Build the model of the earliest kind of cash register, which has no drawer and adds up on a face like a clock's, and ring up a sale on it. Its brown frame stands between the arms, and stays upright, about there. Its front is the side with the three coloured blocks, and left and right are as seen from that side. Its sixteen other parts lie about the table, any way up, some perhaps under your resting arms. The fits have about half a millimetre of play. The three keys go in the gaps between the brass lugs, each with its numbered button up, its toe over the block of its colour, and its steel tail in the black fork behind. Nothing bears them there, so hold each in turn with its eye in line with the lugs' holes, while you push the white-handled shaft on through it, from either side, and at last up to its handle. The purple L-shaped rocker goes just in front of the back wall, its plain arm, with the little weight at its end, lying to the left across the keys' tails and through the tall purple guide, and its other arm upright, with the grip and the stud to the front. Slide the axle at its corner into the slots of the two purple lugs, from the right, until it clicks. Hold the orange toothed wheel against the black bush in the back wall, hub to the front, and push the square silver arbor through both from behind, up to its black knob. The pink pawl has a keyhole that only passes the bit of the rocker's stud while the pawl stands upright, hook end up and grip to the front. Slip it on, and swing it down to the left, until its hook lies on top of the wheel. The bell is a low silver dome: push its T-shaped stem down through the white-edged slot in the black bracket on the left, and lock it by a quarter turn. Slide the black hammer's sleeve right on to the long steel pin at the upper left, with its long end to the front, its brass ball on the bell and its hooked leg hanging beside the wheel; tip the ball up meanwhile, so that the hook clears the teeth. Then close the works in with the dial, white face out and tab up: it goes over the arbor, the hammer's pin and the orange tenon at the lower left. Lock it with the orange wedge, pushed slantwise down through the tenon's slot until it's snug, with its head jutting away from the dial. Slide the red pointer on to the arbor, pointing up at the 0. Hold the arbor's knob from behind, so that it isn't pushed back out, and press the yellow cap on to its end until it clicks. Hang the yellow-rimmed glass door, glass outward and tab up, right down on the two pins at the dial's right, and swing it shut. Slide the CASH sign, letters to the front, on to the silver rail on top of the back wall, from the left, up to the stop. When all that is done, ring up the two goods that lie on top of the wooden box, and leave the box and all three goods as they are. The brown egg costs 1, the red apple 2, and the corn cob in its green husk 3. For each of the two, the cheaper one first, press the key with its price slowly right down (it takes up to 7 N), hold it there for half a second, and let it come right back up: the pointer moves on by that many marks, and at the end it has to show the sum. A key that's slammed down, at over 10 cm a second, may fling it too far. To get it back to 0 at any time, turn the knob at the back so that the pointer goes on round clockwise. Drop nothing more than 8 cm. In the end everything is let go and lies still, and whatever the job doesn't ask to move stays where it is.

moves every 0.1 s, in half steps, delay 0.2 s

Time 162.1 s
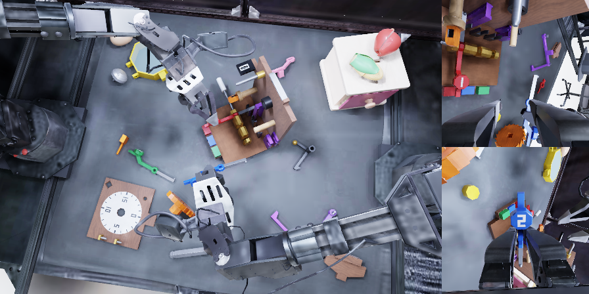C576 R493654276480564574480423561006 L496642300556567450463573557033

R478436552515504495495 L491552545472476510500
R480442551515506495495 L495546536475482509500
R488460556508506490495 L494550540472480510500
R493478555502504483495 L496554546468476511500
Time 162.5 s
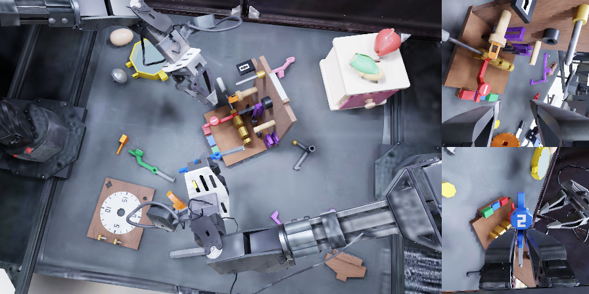C576 R491645282483559579478420556006 L495646311562561451452579538034

R504510554491504477495 L495558554466472512500
R515538548480504476495 L494560557466470512500
R521558539470502476495 L495558554466470512500
R525566531466502477495 L495558554464472512500
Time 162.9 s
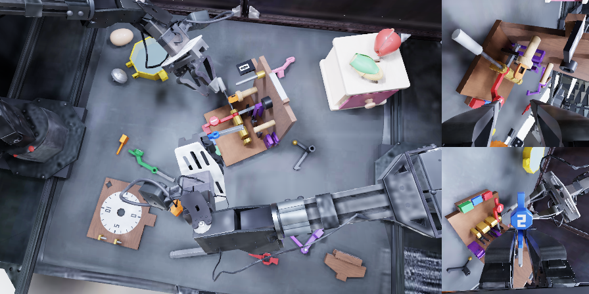C576 R491641292491561578472423557006 L496654321567556451444581517034

R528562527463502479495 L497556552464472512500
R531560522461500482495 L500550557465472510500
R531556520460498484495 L500542549471476508500
R528548516459498489495 L501536541475480507500
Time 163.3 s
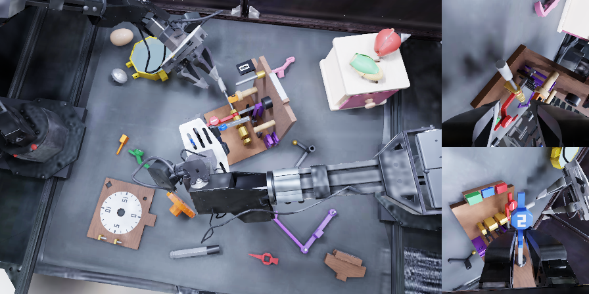C576 R496651297502577564463441572006 L495663331572551453439579490034

R527544513459500490495 L501528524480486504500
R524538509460500494495 L501520514486490503500
R517526502472500496495 L501512504490494502500
R513520501473500500495 L498508500494498501500
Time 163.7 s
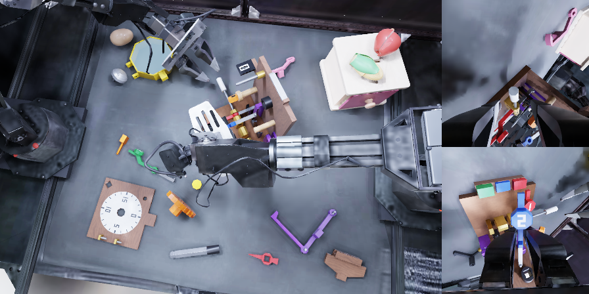C576 R501659300508589544459462583006 L495668339576547455438574474034

R512522497472498502495 L499506496
R510520500472498502495 L499506496
R507514503482500502495 L499506494
R506512501482500502495 L497504497
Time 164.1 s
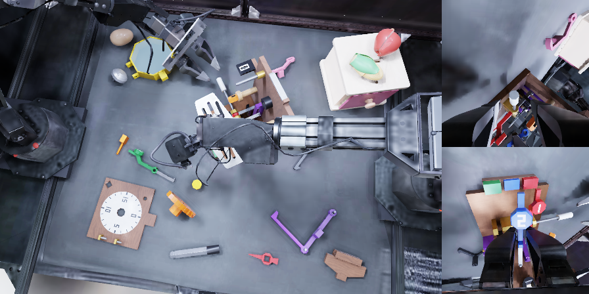C576 R504662301508595529459477588006 L496668340577547456439574472034

R506512499477498505495 L499504496
R506514499473498506495 L497504497
R505510503480500504495 L499502496
R505510503475500509495
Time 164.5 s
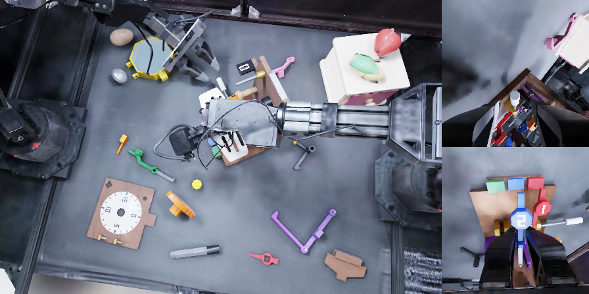C576 R505664301507598517459487590006 L496669339577546455439574471034

R502510500468500513495
R500508500473500510495 L497504497
R502506502487502505495
R499504494494500501495
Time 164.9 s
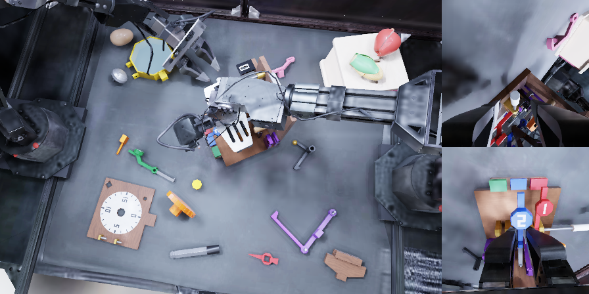C576 R506665302502600503460498592006 L496669339577546455439574471034

R497504488
R497504488
R498502490
R496504493
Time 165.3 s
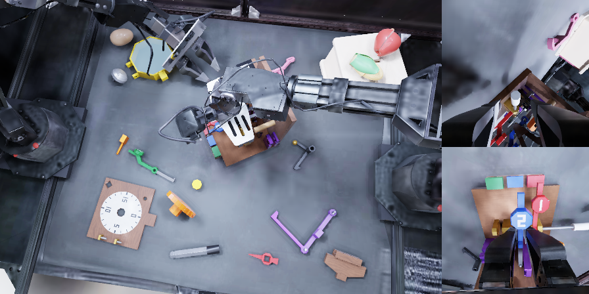C576 R506665303501600500462500592006 L496669339577546455439573471034

R499502496
R499504496
R501504494
R501502496
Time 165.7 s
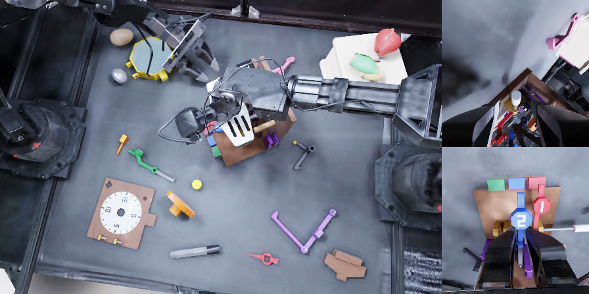C576 R506665302501600499461501592006 L495669339576546455439573471034

R500502498
hold
hold
hold
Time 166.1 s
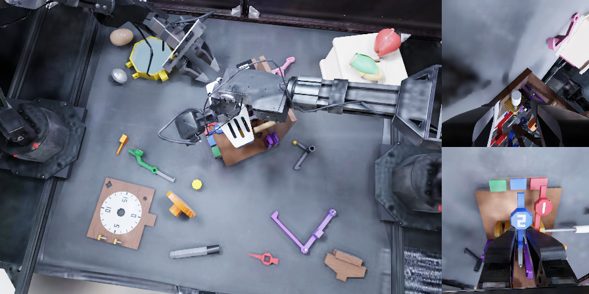C576 R506666302500600499461501592006 L495669339576546455439573471034

hold
R500506500
R500512498
R502512498
R502508498
R502510498
R504512499
R504514499
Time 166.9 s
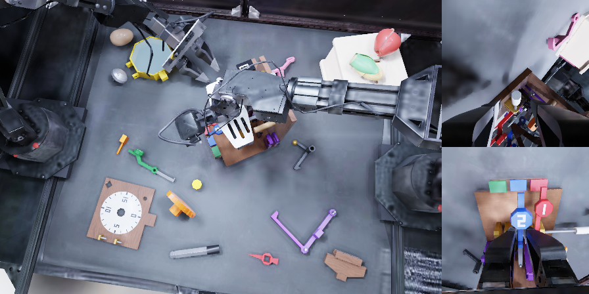C576 R506666302500600499461501592006 L495669339576546455439573471034

R502516498
R502516498
R502516498
R502516498
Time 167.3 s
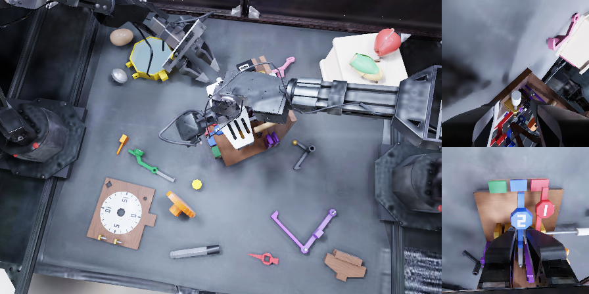C576 R506667302500600499460501592006 L495669339576546455439573471034

R502514500
R502516498
R504516499
R502514500
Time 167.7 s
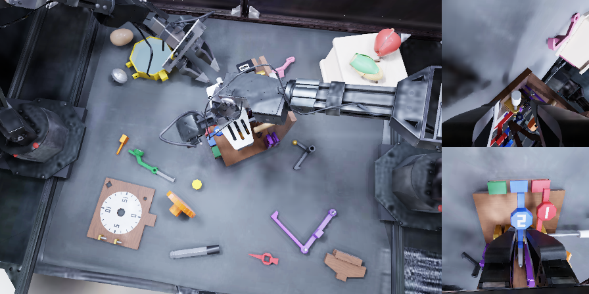C576 R506669301500600499460501592006 L495669339576546455439573471034

R502510498
R502510500
R504508499
R503508497
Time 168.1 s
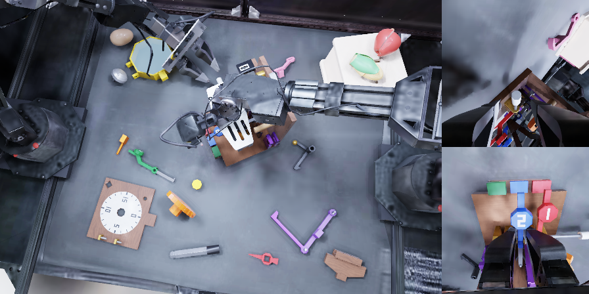C576 R506670301500600499460501592006 L495669339576546455439573471034

R502506498
hold
hold
hold
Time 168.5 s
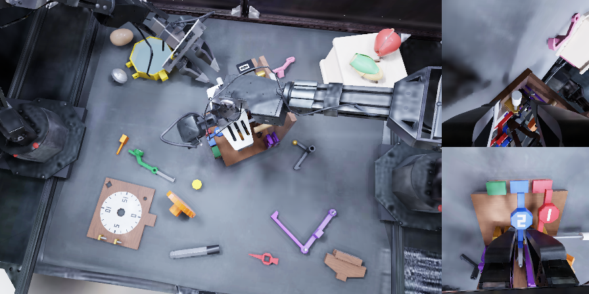C576 R506671302500600499460501592006 L495669339576546455438573471034

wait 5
R500504500
R498510500
R498514500
R500516502
R500508502
R502506502
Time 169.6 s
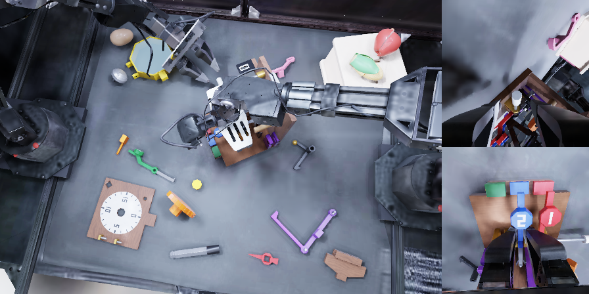C576 R506672301501600499461501592006 L495669339576546455438573471034

hold
hold
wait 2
R504500501
hold
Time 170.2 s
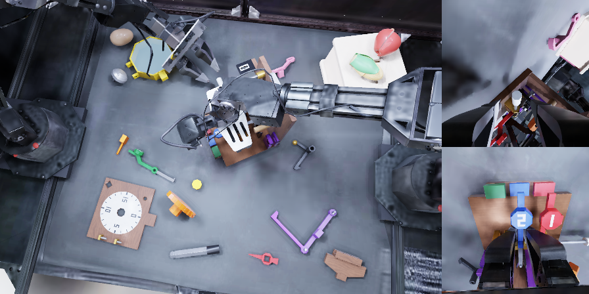C576 R505673301500600499461501592006 L495669339576546455438573471034

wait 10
L507502496
R498496500 L517508492498498500500
L514508491
L516512490
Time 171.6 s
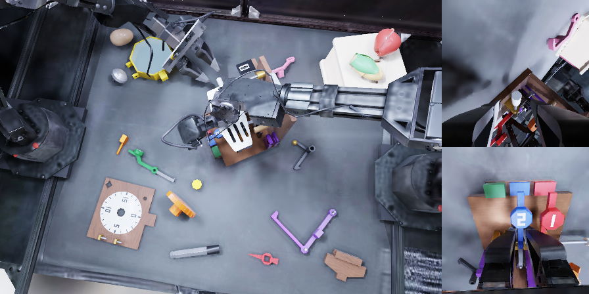C576 R506674301501600499461501592006 L496669339577546455439573470034

L517510492
L517512494
L519510492
L519510494500498498500
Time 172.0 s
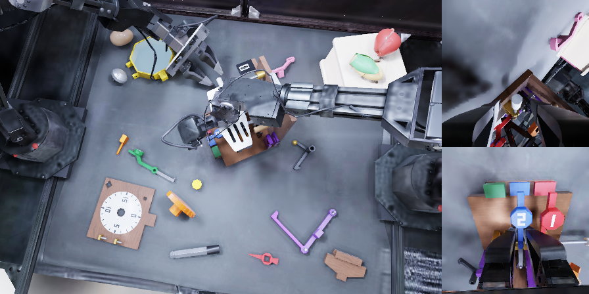C576 R506674301501600499461501592006 L498671337577546455439573469034

L517508494
L516508497
L510506498
L508502500
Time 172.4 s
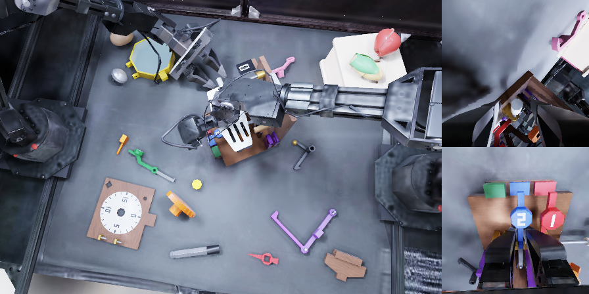C576 R506674302501600499461501592006 L500672336577545456439573469034

L506502501
L504502501
L504504501
L506502501
L504502499500500500495
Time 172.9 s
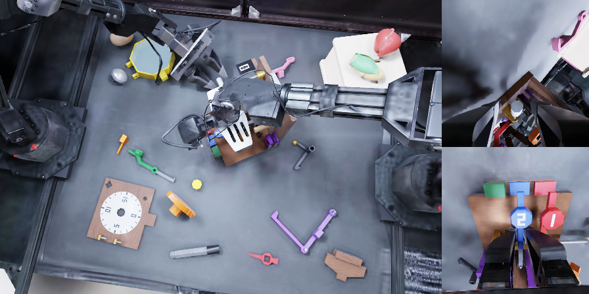C576 R506674302501600499461501592006 L501672336577545456439573469034

L504500501500500500495
L500500502500500500494
L500500500498500500494
L498500500500500500494
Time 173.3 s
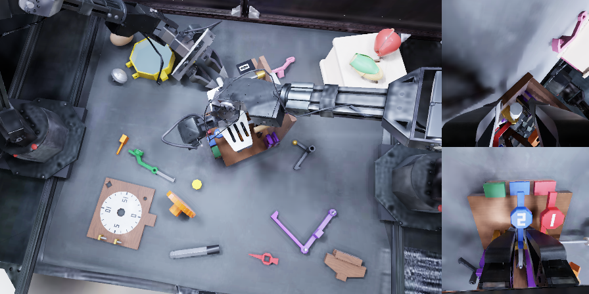C576 R506673302501600499461501592006 L501673336577545456439573469030

L498500500498500500494
L500500500500500500494
L500500498500500500494
L500500502500500500494
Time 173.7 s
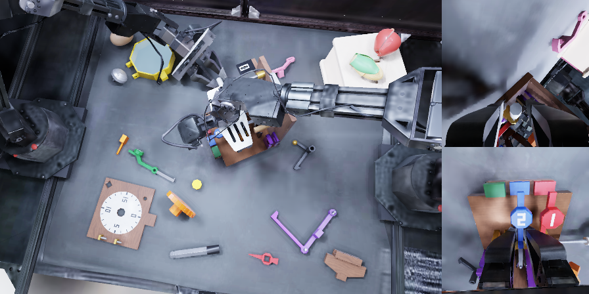C576 R506673302501600499461501592006 L501673336577545456439573469021

L500502502500500500494
L500500500500500500494
L500498500500500500494
L500500498500500500495
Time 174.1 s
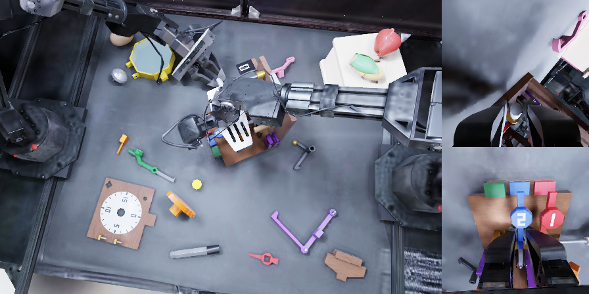C576 R506673302501600499461501592006 L501673336577545456439573469013

L498498500500500500495
L498498500500500500495
L500498500500500500495
L500500500500500500507
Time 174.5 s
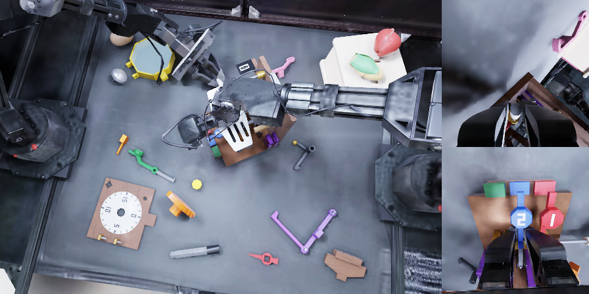C576 R506673302501600499461501592006 L501673336577545455439573469010

hold
hold
hold
hold
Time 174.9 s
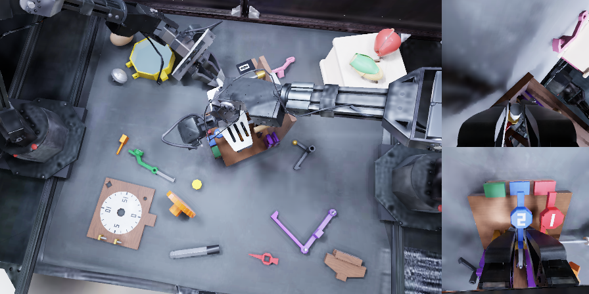C576 R506673302501600499461501592006 L501673336577545455439573469010

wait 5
L501498494
L501494485504500499500
L502494483
L503494477
L505494474
L507494474
R500502502505500493495 L506494478
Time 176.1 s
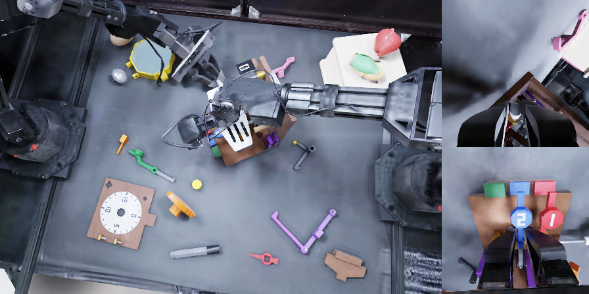C576 R506673302501600499461501592006 L502673334578546457439573469010

R501504504508500488495 L504494481
R500510500508498482495 L501494485
R500510502508500482495 L501496484
R500506500503500493495 L501494484
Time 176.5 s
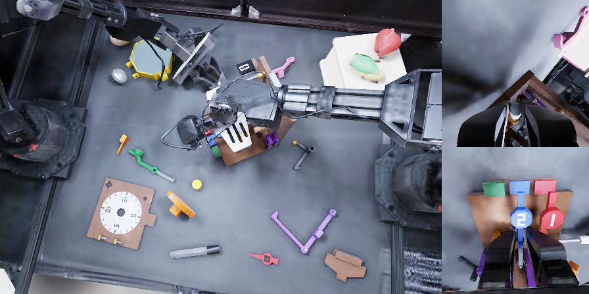C576 R506673302505600501461501592006 L502673333578546457440573469010

R498500500497500507495 L502494483
R498496500495500513495 L503494485
R498492498492500518495 L503496485
R498498498497500507495 L502496489
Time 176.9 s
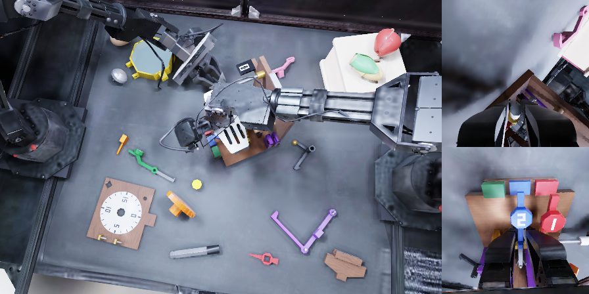C576 R506674302508600502460501592006 L502672333578546458440574469010

R500502500503502495495 L502498489
R500504502507500486495 L502496491
R500510502508500482495 L502498489
R498506500503500493495 L502498489
